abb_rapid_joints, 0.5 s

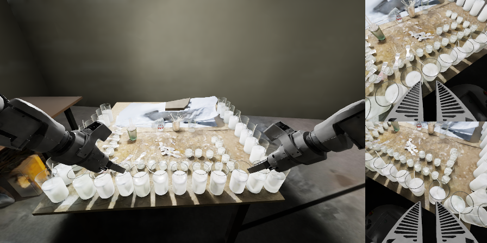R joints -54 -83 19 -128 115 -75 -25, 448 -261 236, 43 25 -87, 51 -86 0, 32. L joints 56 82 -21 -128 -117 75 27, 446 262 236, 44 -25 -87, -49 -87 0, 32. Base. Camera 48 25 677, 86 -1 -50, -1 -100 1
T_ROB_R: MoveAbsJ [-53.7,-82.6,18.7,-127.9,115.4,-75.3,-24.7], vmax, fine, tool0;
T_ROB_R: g_MoveTo 32.1;
T_ROB_L: MoveAbsJ [55.9,81.8,-20.9,-128.2,-117.0,75.2,27.1], vmax, fine, tool0;
T_ROB_L: g_MoveTo 31.7;
Set_base [0.0,0.0,0.0];

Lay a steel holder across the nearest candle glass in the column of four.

T_ROB_R: g_MoveTo 32.7;
T_ROB_L: g_MoveTo 32.8;
Set_base [25.3,2.6,0.0];
